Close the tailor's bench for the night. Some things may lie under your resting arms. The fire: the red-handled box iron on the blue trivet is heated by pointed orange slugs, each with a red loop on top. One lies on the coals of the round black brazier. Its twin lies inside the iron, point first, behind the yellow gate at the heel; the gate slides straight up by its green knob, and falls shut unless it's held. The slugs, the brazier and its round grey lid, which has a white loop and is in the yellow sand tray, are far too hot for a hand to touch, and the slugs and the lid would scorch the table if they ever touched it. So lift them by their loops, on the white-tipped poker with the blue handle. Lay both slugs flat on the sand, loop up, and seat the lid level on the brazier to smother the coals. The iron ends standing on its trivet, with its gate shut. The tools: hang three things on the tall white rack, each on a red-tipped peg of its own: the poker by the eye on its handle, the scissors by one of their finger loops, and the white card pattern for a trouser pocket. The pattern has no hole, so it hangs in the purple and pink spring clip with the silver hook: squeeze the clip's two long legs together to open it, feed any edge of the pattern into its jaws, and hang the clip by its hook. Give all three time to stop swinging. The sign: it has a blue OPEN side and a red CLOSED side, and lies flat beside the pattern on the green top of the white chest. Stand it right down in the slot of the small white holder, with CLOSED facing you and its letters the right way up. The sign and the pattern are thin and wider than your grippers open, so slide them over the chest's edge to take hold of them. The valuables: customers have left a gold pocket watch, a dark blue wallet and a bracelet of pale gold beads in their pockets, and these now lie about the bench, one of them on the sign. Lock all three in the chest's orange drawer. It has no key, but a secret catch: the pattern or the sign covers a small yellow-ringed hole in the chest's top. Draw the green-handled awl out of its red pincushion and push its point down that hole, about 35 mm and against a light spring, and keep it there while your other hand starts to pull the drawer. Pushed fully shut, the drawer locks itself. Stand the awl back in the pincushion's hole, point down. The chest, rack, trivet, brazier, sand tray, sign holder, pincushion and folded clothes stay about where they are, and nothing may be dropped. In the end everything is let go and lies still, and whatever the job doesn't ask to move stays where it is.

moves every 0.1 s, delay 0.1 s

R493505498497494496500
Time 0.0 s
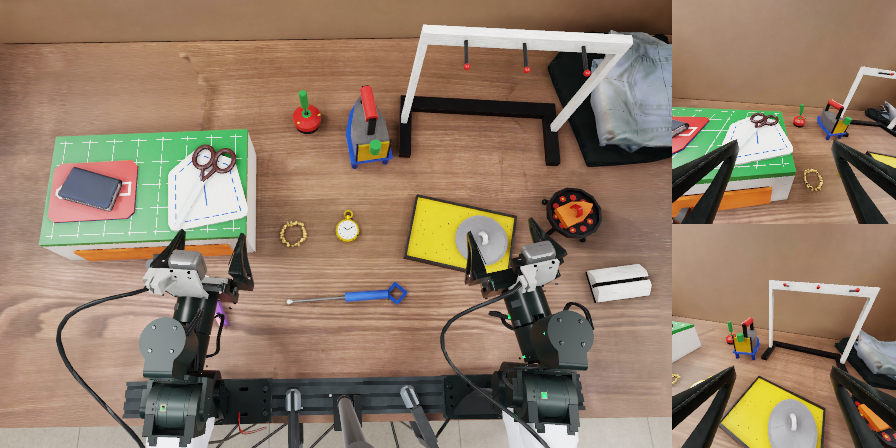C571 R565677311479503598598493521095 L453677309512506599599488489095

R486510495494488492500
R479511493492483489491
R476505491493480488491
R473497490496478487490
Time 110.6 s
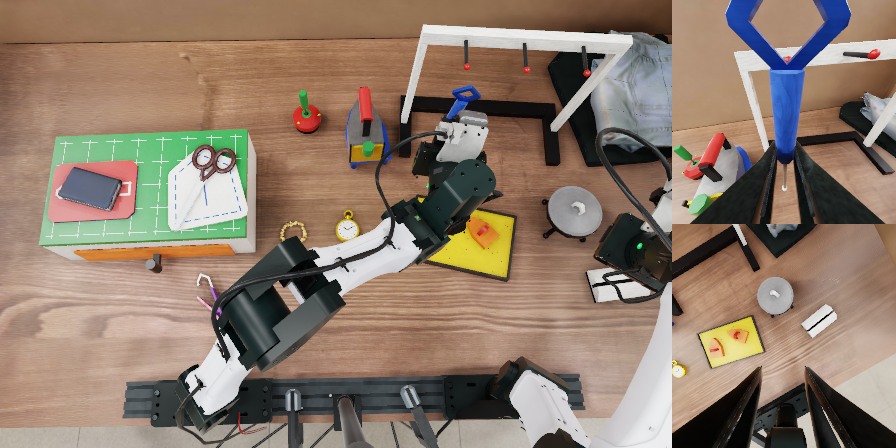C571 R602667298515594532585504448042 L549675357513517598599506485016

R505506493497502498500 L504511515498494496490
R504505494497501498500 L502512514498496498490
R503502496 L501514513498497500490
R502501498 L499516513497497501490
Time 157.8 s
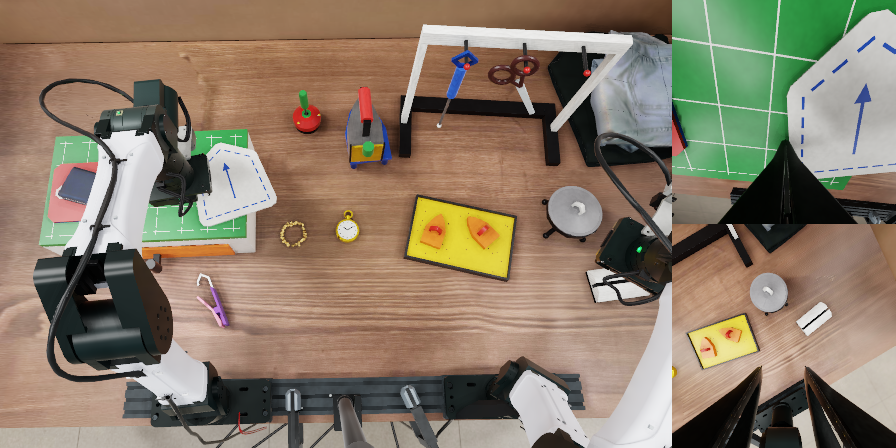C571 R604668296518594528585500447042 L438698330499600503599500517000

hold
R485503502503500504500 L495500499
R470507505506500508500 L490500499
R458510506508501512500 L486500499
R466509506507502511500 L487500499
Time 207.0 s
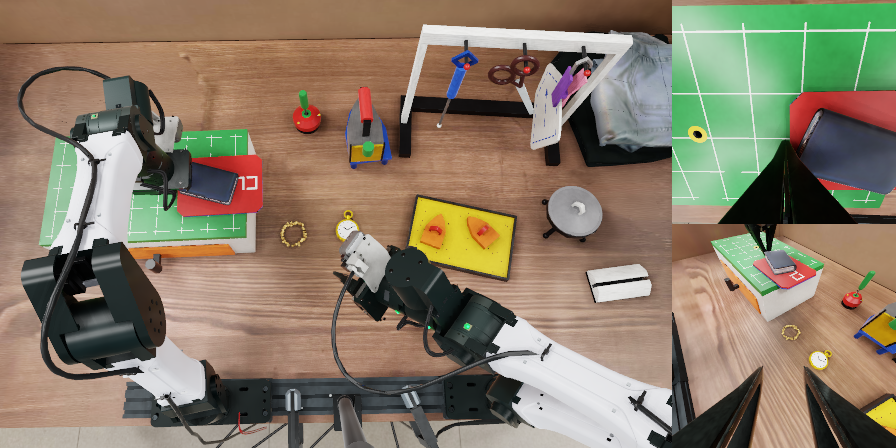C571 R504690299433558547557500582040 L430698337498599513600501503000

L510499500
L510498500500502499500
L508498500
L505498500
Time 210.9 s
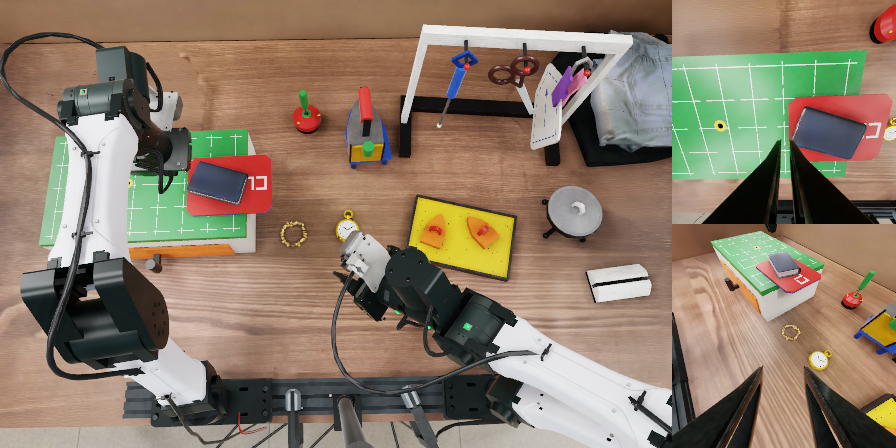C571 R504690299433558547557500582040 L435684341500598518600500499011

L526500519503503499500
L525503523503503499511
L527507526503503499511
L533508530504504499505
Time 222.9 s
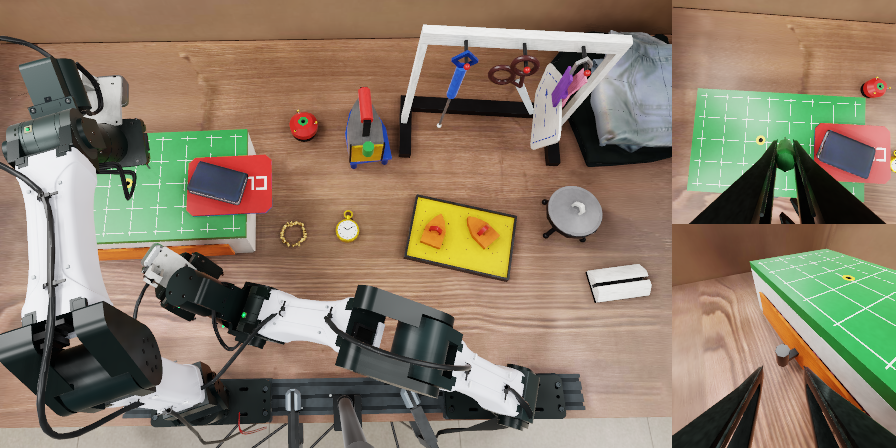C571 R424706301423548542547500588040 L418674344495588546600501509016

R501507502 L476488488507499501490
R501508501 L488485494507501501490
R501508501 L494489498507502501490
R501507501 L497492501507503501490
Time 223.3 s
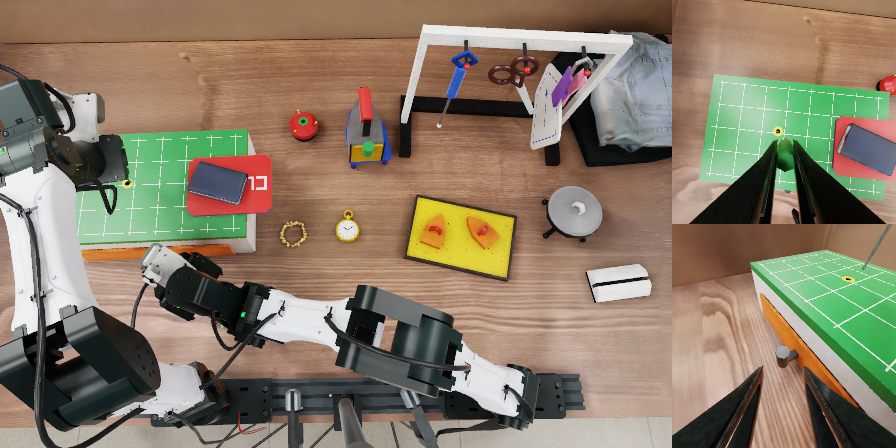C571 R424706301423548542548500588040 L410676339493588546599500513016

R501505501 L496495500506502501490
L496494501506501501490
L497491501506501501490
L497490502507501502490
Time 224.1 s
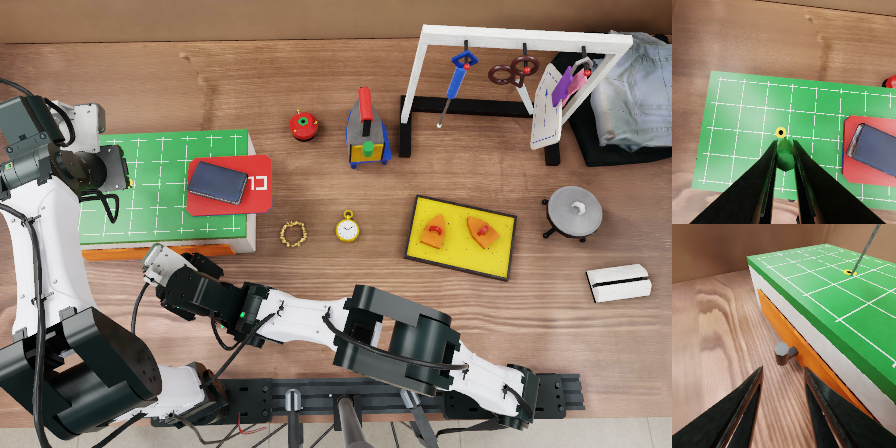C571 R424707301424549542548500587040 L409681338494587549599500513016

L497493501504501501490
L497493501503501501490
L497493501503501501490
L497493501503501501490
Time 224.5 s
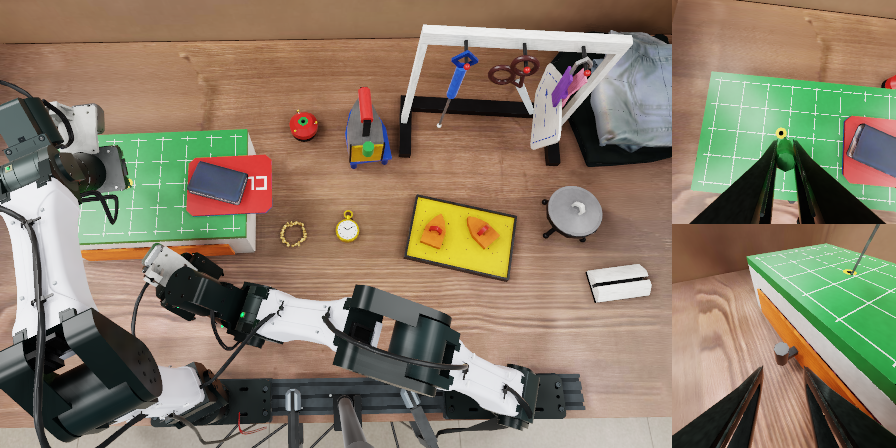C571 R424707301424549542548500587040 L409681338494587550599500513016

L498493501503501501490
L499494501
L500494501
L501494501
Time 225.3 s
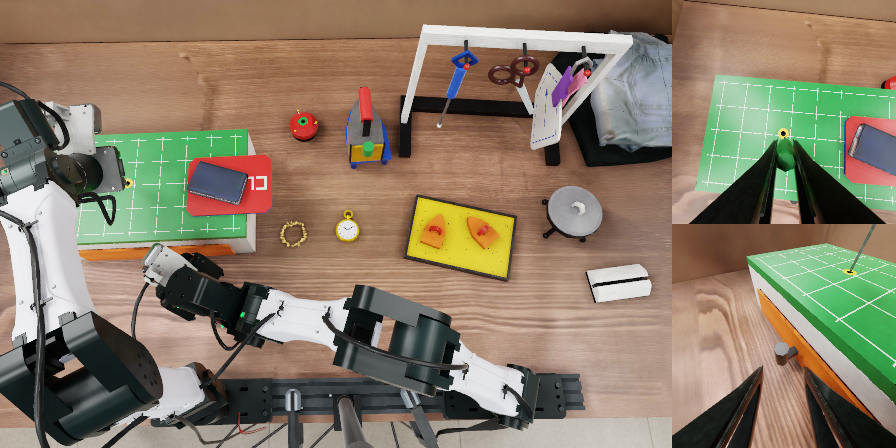C571 R424708301424549542548500587040 L408680338494586551599500512016

L500498501
L500498501
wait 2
L499500502
L498500503
L497501504501499501490
L496501505
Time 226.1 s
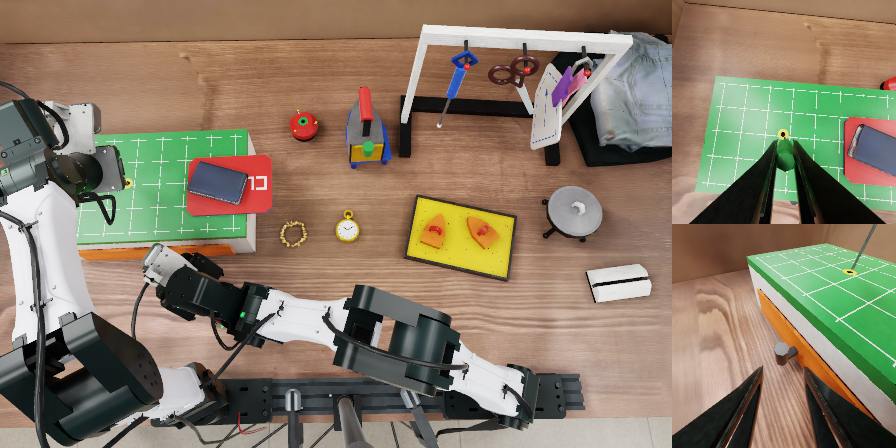C571 R424708301424549542548500587040 L408679339493585552599500512016

L497503503
L499504501
L499504501
L499504501
L499504501
L499504501
L499504501
L498504501
L498504500
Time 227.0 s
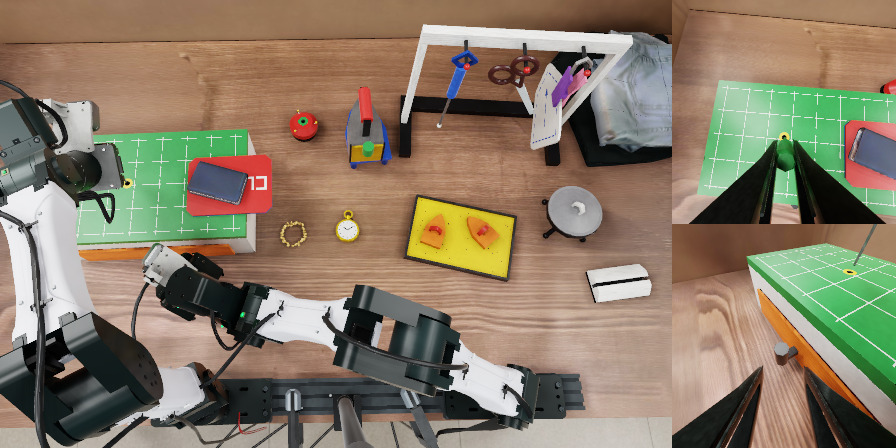C571 R424708301424549542548500587040 L407679339493584553599501512016

L498502500
hold
hold
hold
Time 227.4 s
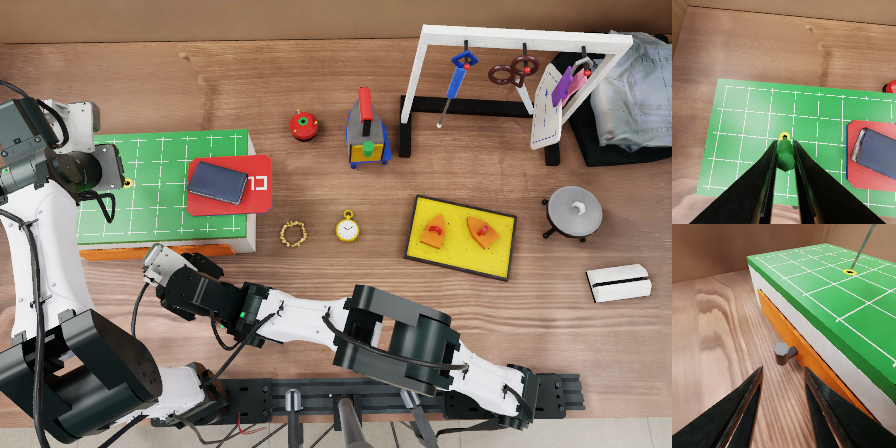C571 R424708301424549542548500587040 L407680339493585553599501512016

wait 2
R493504503 L500503501499500500490
R486507505 L500506502498500499490
R483509507500500500496 L499509502
R485509507 L499509502498500499490
R487506508 L499508502
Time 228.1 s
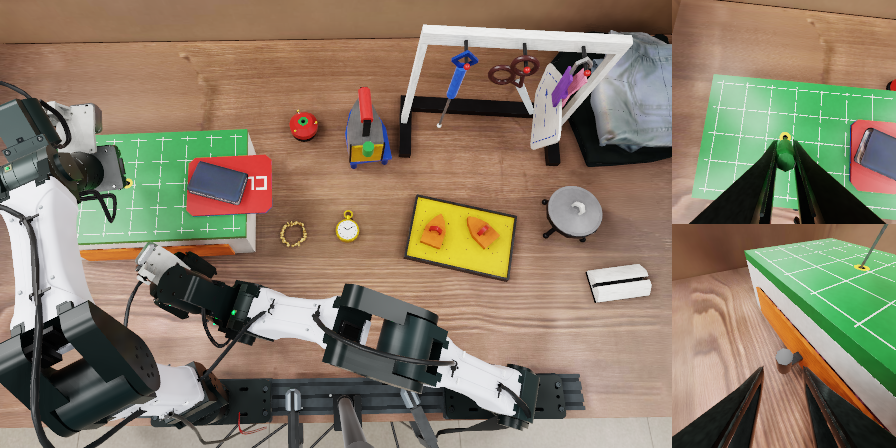C571 R420711303424549542548500587038 L407682340493586551599500513016

R488503508 L500510502499501499490
R492501507 L500512500
R496499505 L501515499
R499498504 L502518499501501500490
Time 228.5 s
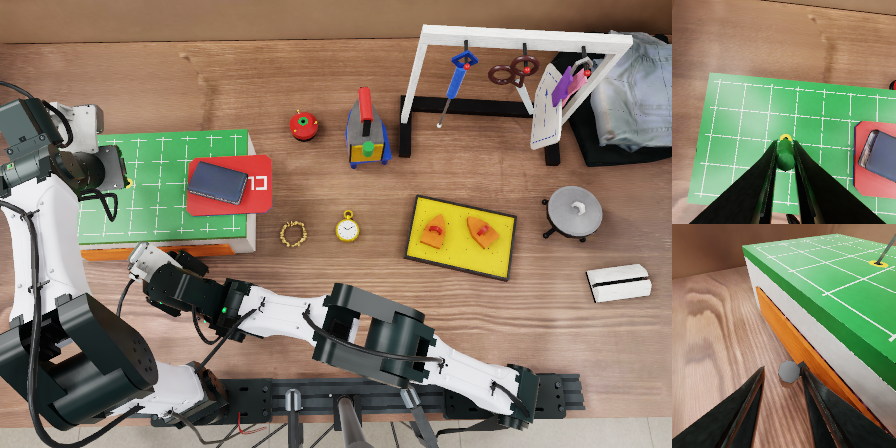C571 R416712304424549542548500587037 L407685340494587550599500513016

R500498504 L502517499
R500499504 L502515498
R500499504 L502512499
R500499503 L502513498
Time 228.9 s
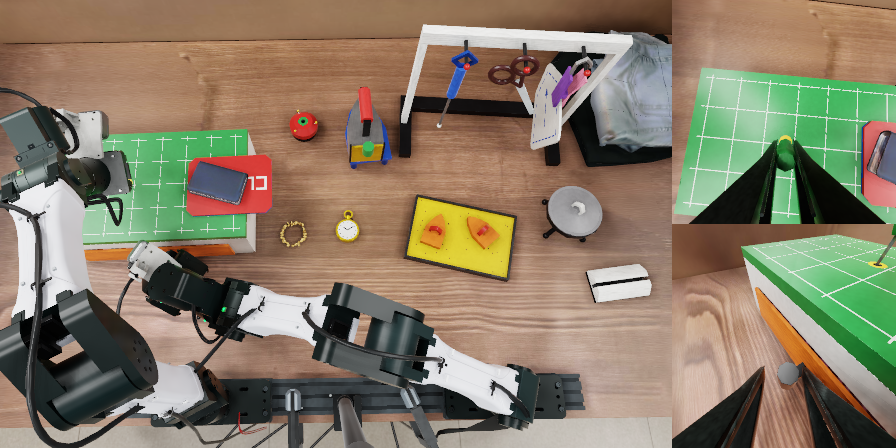C571 R416712304424549543549500587037 L407689340494586550599500513016

L502514498501501501490
L502513498
L502510498
L501510498
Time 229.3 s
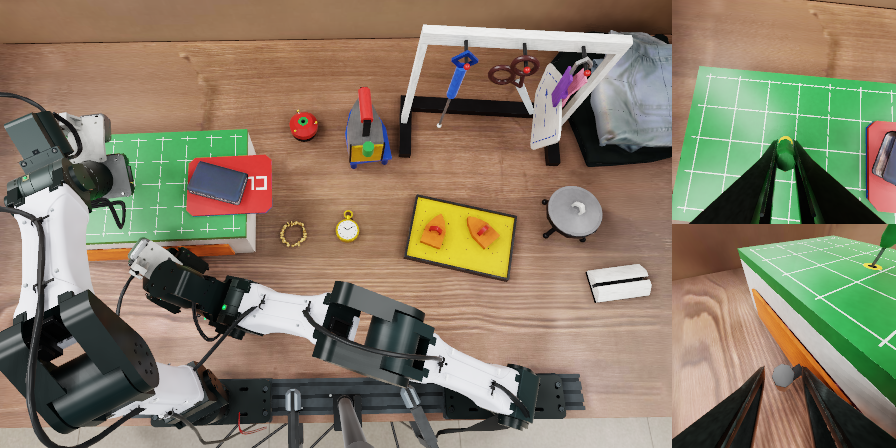C571 R416712305424549543549500587037 L407690340493585552599501513016

L501510498
L501510498
L502510499
L502510499
L501510498
L501510498
R500500500500500500464 L501510498
R500500500500500500464 L501510498
R500500500500500500483 L501510498
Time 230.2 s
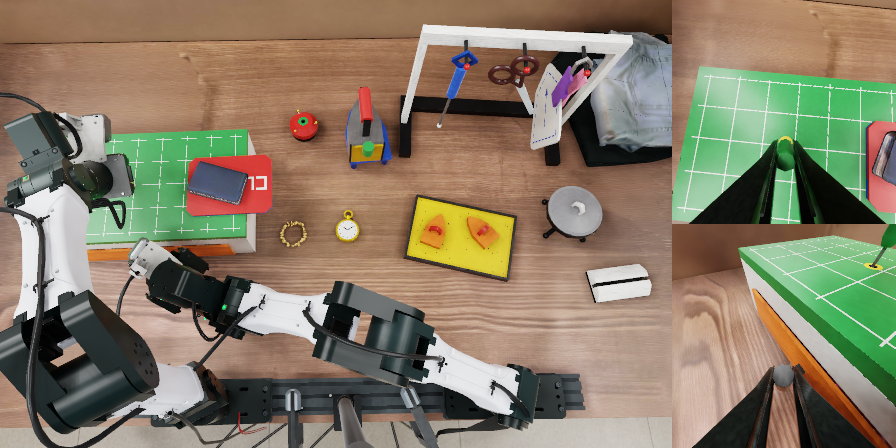C571 R416712305424549543549500587019 L407690340493585552599501513016

R500500500500500500483 L501510498
R500500500500500500482 L501510499
L502510499
L502510499
L501510498
L501510498
L501510498
L501510498
L501510498
L501510498
R499500496 L501510498
R499500492 L502510498
R499500488500499500490 L502510499
R499500490 L501510498
R500500487 L501510498
R500500483 L501510498
R500501480 L501510498
R501501477 L501510498
R501501476 L501510498
R501501473 L501510498
R501501473 L502510498
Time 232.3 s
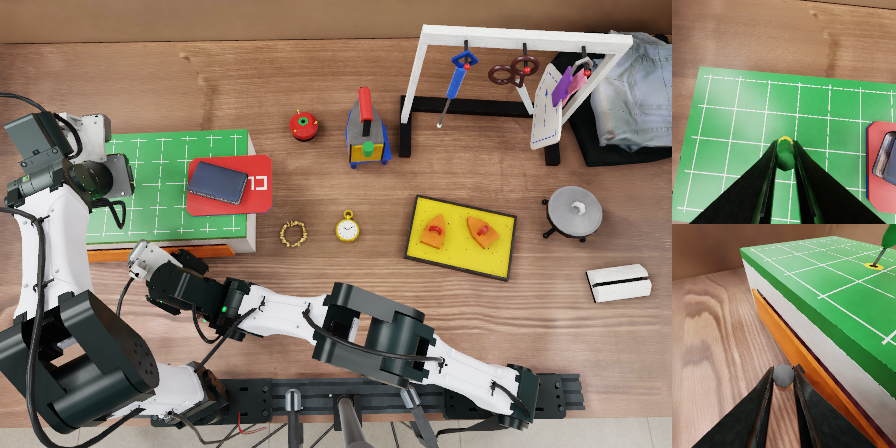C571 R416712304424549543549500587019 L407690340493585552599501513016

R501501472 L502510498
R501501474 L501510498
R500501477 L501510498
R500501479 L501510498
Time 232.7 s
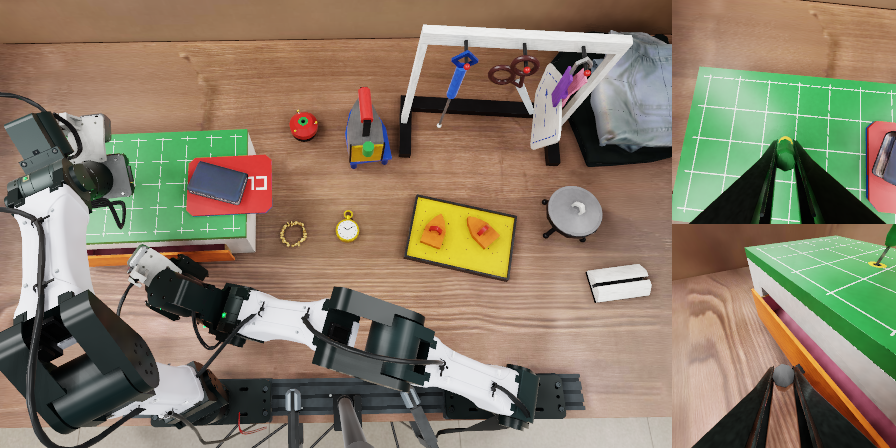C571 R416712302424549544550500587019 L407690340493585552599501513016

R500501479 L502510498
R500501479 L502510498
R500501479 L501510498
R500501479 L501510498
R500501479 L501510498
R500501476 L501510498
R500501473 L501510498
R501501471 L502510498
R501501469 L502510498
R501501472 L502502499
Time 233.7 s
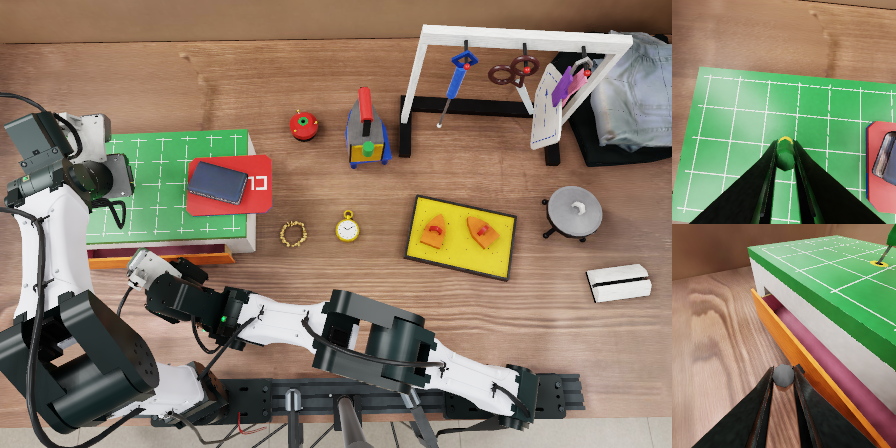C571 R417712301424549544550499587019 L407690340493585552599501513016

R500501476 L502494500
R500501478 L502485501
R500501478 L502478501
R500501478 L502474500503500502490
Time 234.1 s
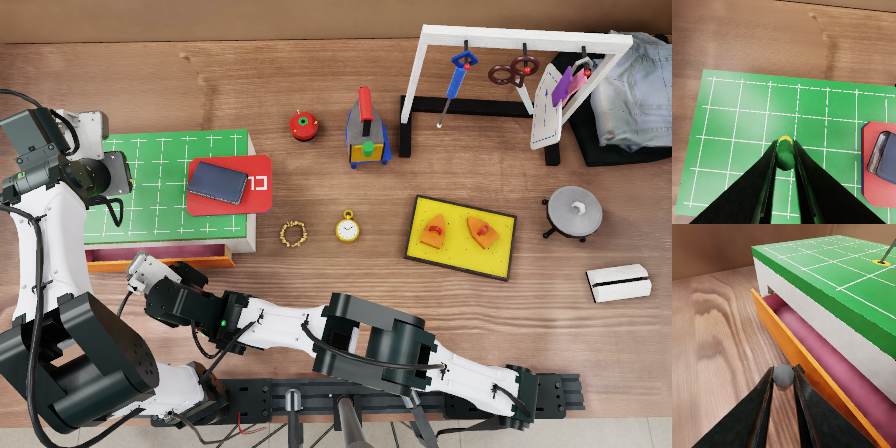C571 R417712299425549544550499586019 L407687340493586551599500513016

R500501479 L502472500505500503490
R500501479 L503472499506501503490
R500501479 L503467499507501504490
R500501479 L503468498507501504490
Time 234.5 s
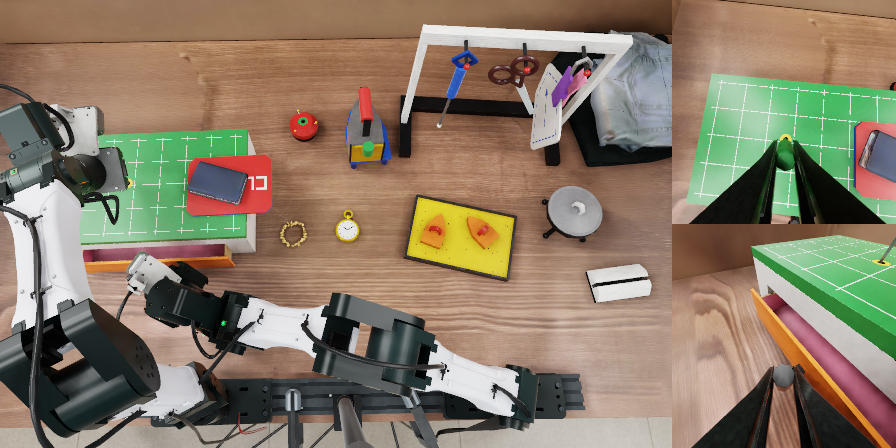C571 R417712299425549544550499586019 L407683340492585552599501513016

R500501479 L503470498507501504490
R500501478 L503473499506501503490
R500501479 L503476498506501503490
R500501479 L503477498505501503490
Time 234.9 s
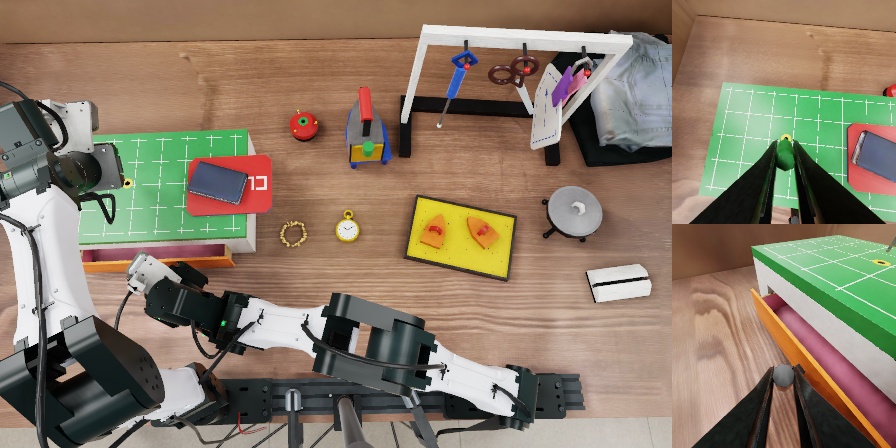C571 R417712299425549544550499586019 L407678340490583556599502513016

R500501479 L503477497505501503490
R500501479 L503479498505501503490
R500501479 L503482498504501502490
R500501479 L503484498504501502490
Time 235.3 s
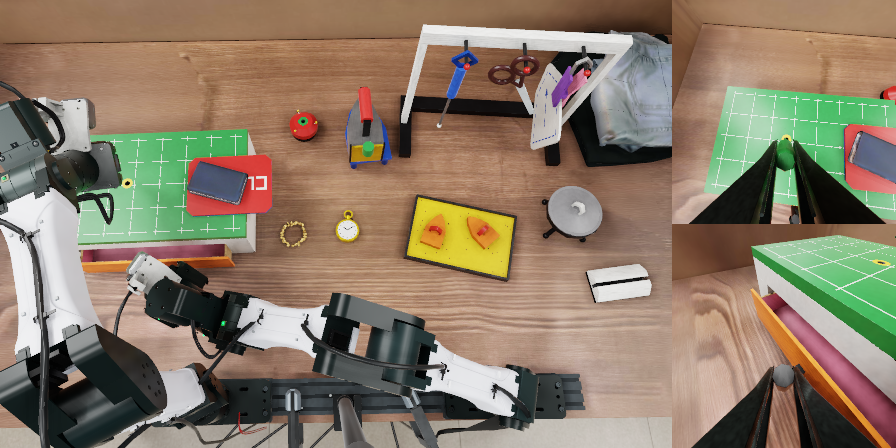C571 R417712299425549544550499586019 L407676340489581557599503513016

R500501479 L503485498503501502490
R500501479 L503485498503501502490
R500501479 L503486498503501502490
R500501479 L502487499503501502490
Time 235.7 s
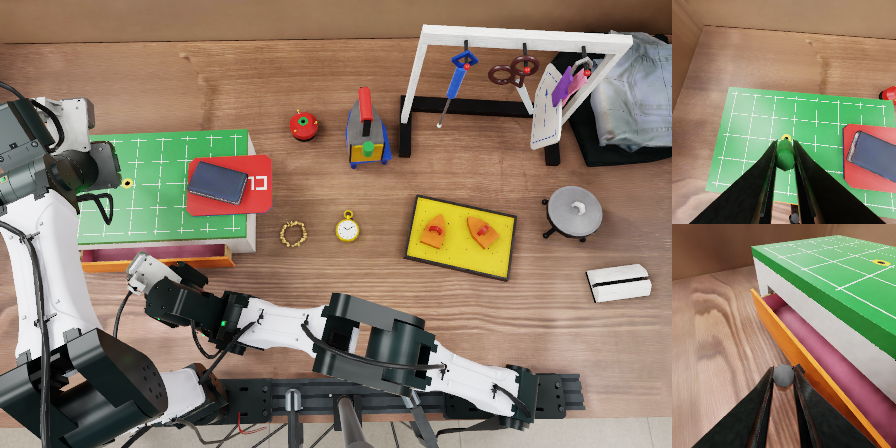C571 R417712299425549544550499586019 L407674339489581558599504513016

R500501479 L502493500
R500501479 L502498500
R500501479 L502501500
R500501479
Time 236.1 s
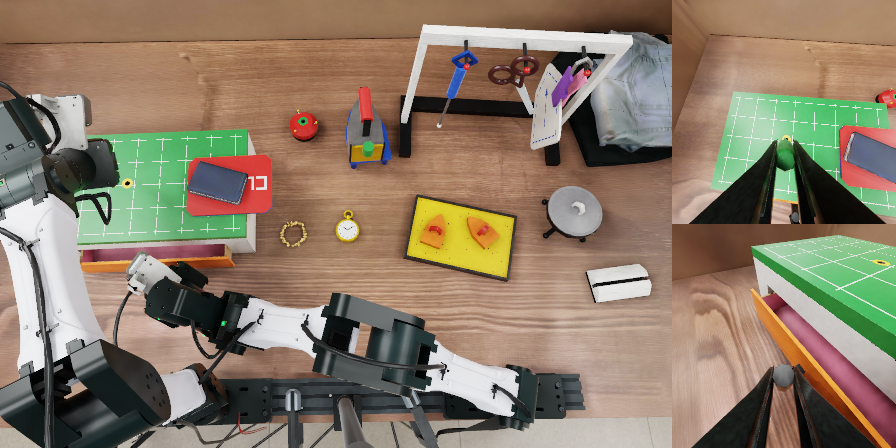C571 R417712299425549544550499586019 L407671339488579560599505513016

R500501479
R500501479
R500501479
R501500486500498500507
R501500493500499500500
R501500497500500500514
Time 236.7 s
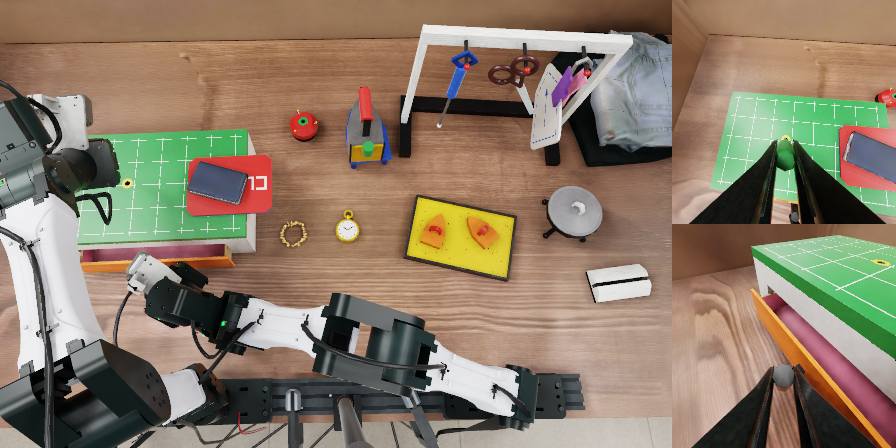C571 R417712299425549544550499586019 L408671339488579560599505513016

R501500501500501500510
R501499500500501501511
R500499499500500501506
R500500498
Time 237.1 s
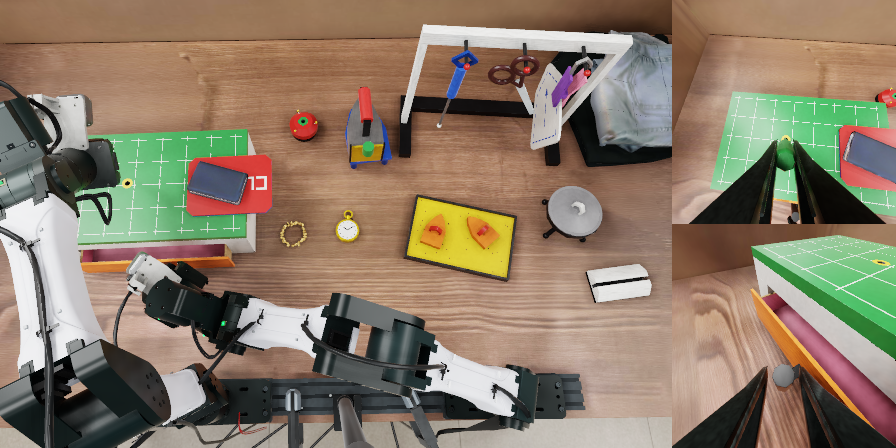C571 R417712299425549544550499586033 L408671339488579560599505513016

R500499497
R500499497
R500499497
R511493490
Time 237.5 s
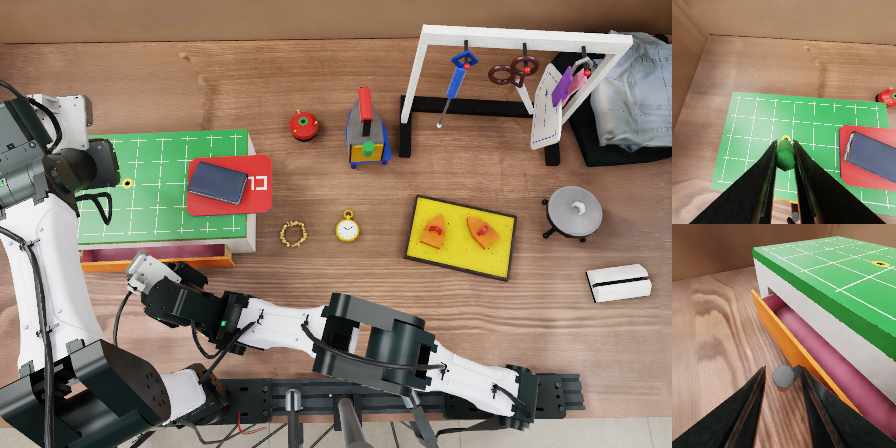C571 R416712299424548544550500586035 L408671339488579560599505513016

R521486483
R521485484
R521465490503500502500
R526454496505500502500
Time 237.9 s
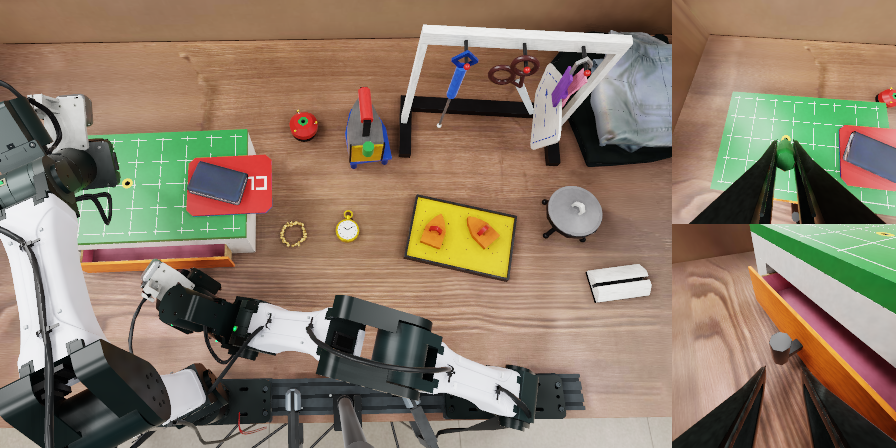C571 R423715296426552543550498587035 L408671339488579560599505513016

R534455501507501501500
R533458506513501497500
R531465510518501492500
R531471513522500489500
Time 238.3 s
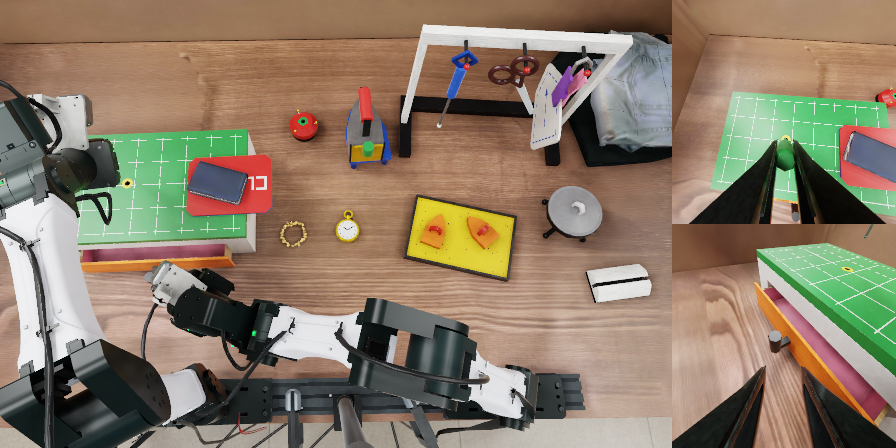C571 R431705295426550545548492587035 L408671339488579560599505513016

R533475515524500487500
R531478515523501487500 L512496507499502499490
R528478516521501489500 L525492513499504499490
R526478516520502490500 L533486520500505499490
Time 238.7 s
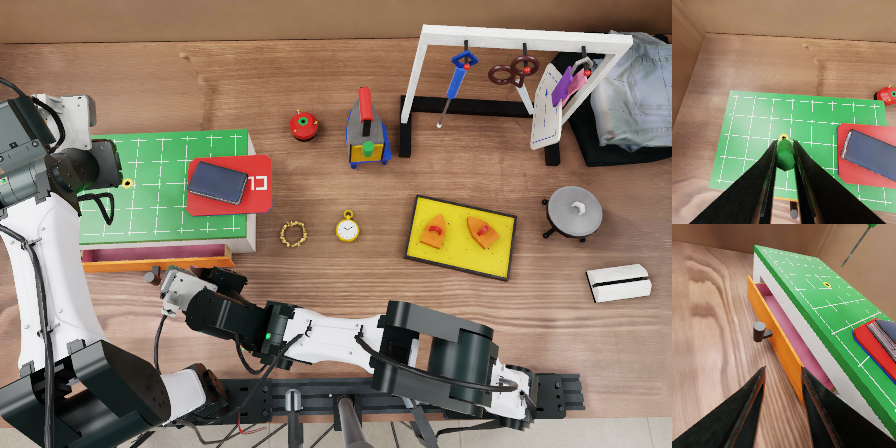C571 R438702297431549553543469585035 L410671340490580559599505510016

R520480513514502494500 L521491516
R520480512514502494500 L520497516499500499490
R522480512515502494500 L524502518497500498490
R525480513516502492500 L532501522496502498490
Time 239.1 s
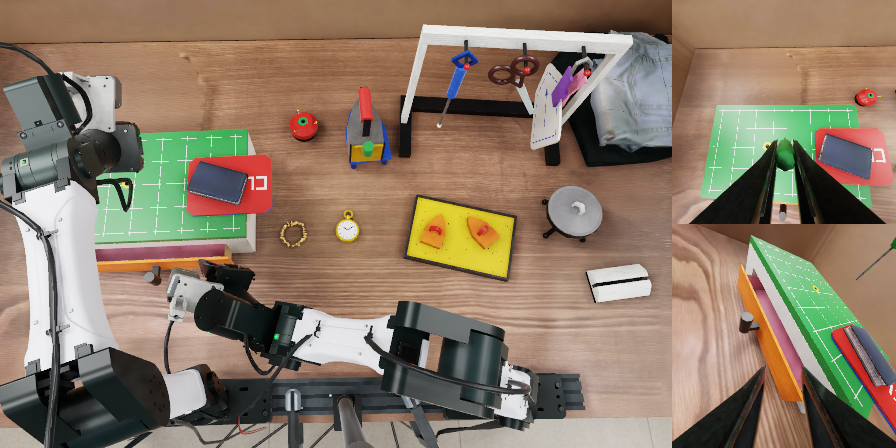C571 R442700300434547559538454580035 L420666344493579561600506504016

R520482512513502494500 L520501517498500498490
R520482512513502494500 L520503517498500498490
R522483512514502494500 L524504518498500499490
R526483512516502492500 L533505523497502498490
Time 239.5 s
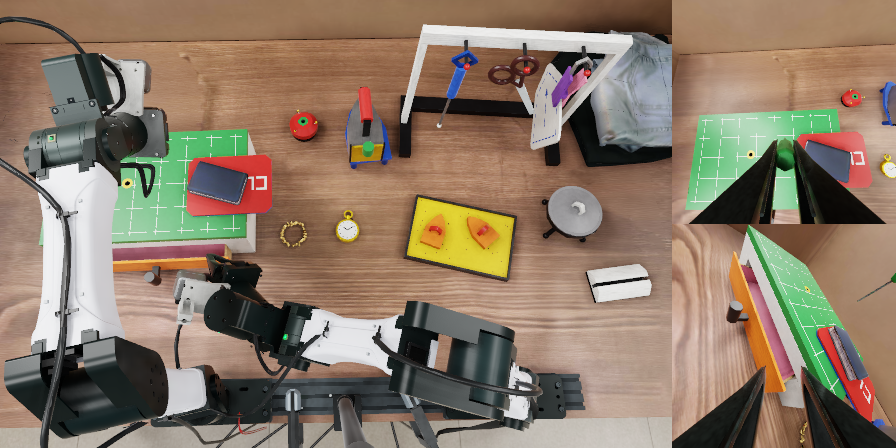C571 R446698302436544563533442574035 L430665350497580560600505498016

R521484510512502494500 L522506516497501498490
R521484510513502494500 L520508517497500498490
R522484511514502494500 L524510519497500499490
R526486512516502492500 L533511523498502499490
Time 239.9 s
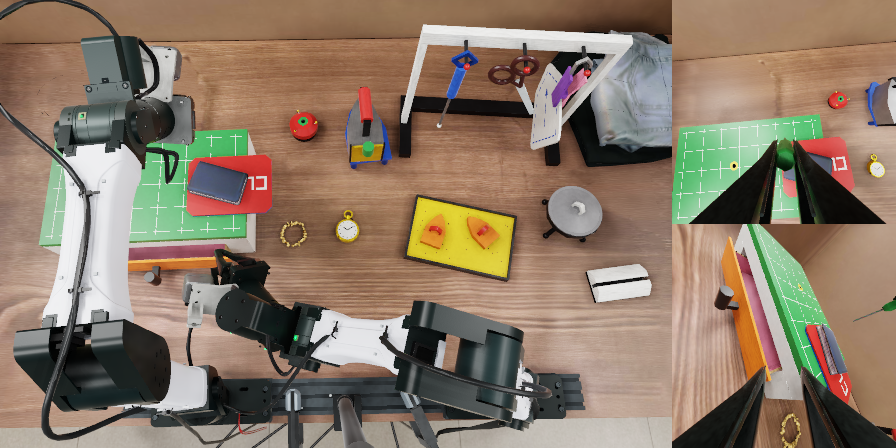C571 R450697304438540568528431566035 L440666355500581558600504493016

R522487511512503493500 L523511516
R522487510512502493500 L521512517498500499490
R522486510514502493500 L523512521498501499490
R526487511516502492500 L532516524498502499490
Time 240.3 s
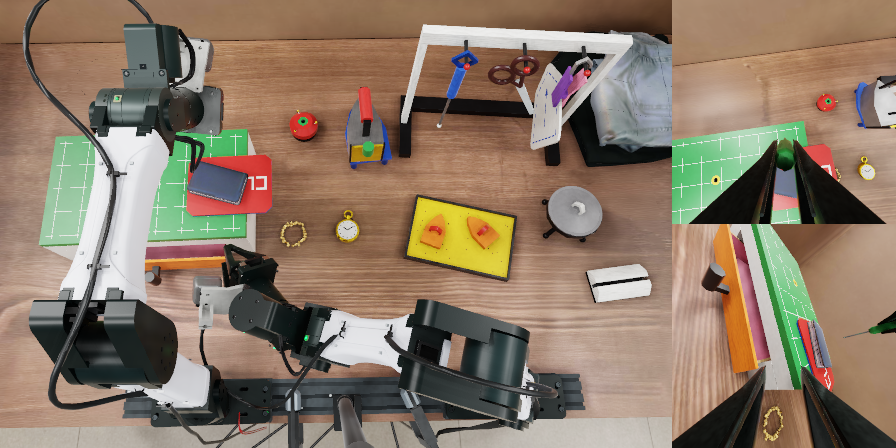C571 R454697305440536571523423559035 L449668359503582557599504489016

R521489509512502493500 L522516517497501499490
R522491509512502492500 L521517517498500499490
R522489510513502493500 L523516521499501499490
R526490511515502491500 L532520524498502499490
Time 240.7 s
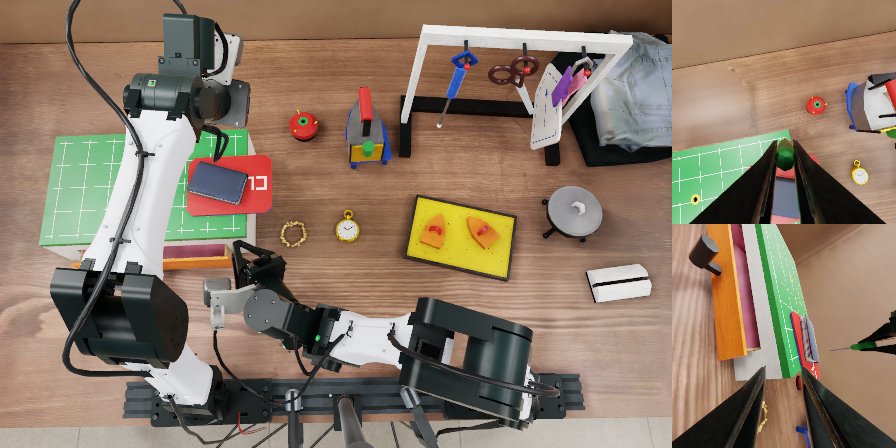C571 R459696308441530575516414548035 L459671364507583555599503483016

R522491508511503492500 L523518518
R522492508512502492500 L521520518498500499490
R522491508513502493500 L522520520499500499490
R525494510515502490500 L530524523499502499490
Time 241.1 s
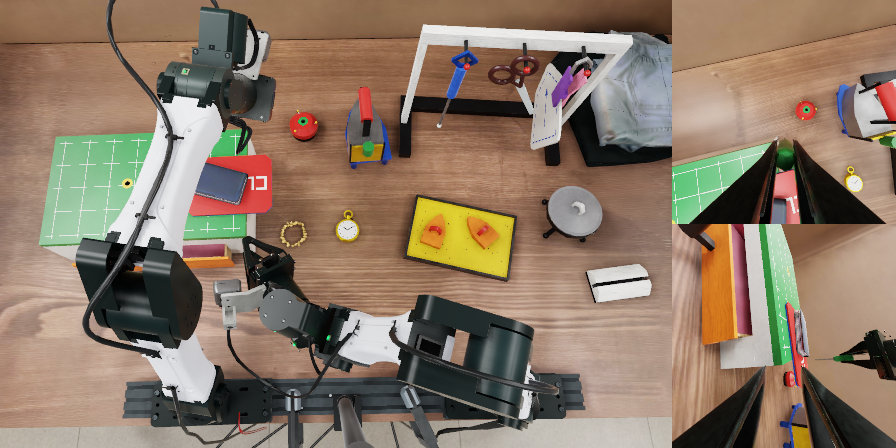C571 R463695309442524578511408537035 L468676369509584553598503479016

R521497508511503491500 L522522516
R521501508511502490500 L521525516498501499490
R522504507511502490500 L520523518499501499490
R523508508511502488500 L524525520
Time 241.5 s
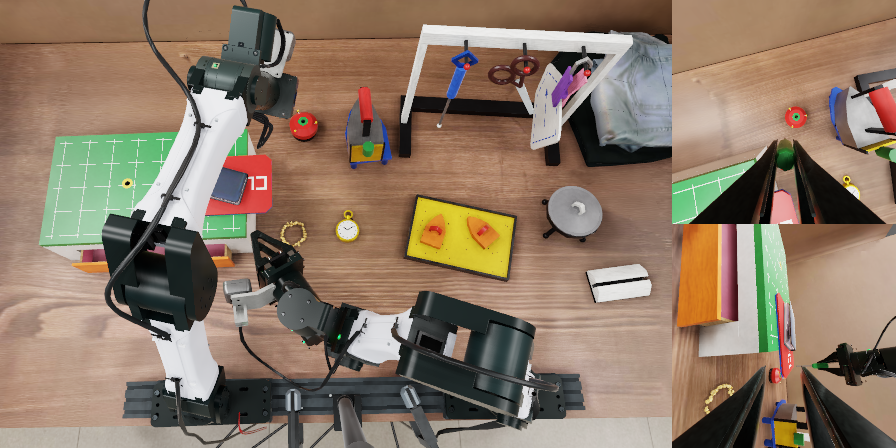C571 R467693312443516581507403524035 L476681374512585552597502474016

R520512506509502488500 L522527516498501499490
R513512509507502490500 L513526512
R508511511505501492500 L506523510
R505509512504501493500 L503522507
